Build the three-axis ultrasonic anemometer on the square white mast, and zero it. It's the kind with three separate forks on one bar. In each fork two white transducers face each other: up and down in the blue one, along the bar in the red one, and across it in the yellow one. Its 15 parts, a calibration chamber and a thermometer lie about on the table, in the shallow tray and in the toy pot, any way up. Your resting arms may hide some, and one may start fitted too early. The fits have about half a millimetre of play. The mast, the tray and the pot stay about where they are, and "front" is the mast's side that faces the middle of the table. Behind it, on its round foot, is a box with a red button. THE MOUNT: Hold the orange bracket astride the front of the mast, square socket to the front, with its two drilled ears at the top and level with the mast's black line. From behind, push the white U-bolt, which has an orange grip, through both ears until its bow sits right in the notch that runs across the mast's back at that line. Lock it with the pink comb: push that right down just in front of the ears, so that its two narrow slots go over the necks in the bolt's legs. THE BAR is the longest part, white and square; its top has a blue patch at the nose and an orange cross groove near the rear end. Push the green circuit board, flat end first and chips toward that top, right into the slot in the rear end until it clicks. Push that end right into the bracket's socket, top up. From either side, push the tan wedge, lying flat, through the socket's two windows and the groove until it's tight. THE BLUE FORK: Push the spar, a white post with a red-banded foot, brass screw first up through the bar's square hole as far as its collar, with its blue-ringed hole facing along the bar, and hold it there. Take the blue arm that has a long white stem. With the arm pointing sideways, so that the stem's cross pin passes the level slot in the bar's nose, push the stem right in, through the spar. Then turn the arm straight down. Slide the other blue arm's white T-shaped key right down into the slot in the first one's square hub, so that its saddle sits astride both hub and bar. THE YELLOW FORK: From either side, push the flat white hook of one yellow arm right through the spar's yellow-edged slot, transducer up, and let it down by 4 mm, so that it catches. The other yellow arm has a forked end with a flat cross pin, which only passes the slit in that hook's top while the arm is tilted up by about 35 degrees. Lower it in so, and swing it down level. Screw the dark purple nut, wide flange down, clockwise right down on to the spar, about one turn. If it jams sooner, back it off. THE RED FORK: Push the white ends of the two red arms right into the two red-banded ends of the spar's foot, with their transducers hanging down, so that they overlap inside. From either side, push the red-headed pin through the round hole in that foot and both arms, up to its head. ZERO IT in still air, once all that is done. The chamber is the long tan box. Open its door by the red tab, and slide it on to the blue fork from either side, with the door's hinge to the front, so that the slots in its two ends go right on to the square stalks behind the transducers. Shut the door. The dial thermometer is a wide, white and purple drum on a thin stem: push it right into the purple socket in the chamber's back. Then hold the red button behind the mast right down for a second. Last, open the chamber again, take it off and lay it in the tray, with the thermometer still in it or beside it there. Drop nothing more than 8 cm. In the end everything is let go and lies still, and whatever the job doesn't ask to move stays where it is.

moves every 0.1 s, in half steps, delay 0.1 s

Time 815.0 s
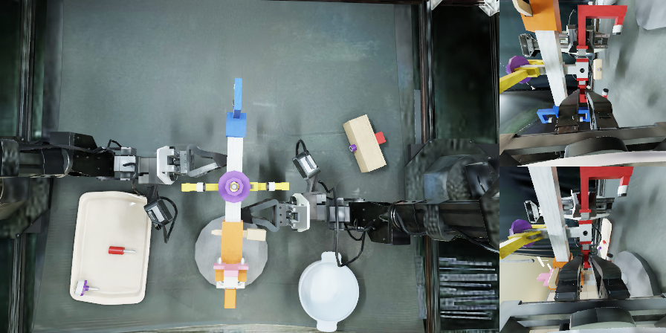C585 R501641241400499504499600499009 L502641265600500497500600500009

R497500518 L499496482
R497502518 L499496482
R497502518 L501494480
R497502520 L501496482
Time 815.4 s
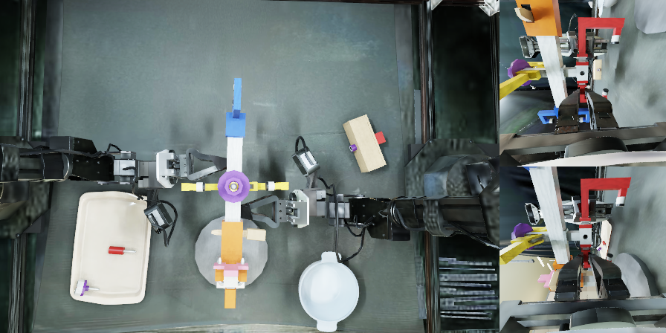C585 R501641243400499503499600499009 L502641264600500498500600500009

R497500518 L499496488
R497500516 L499496490
R497502510 L501496490
R497502510 L502494492
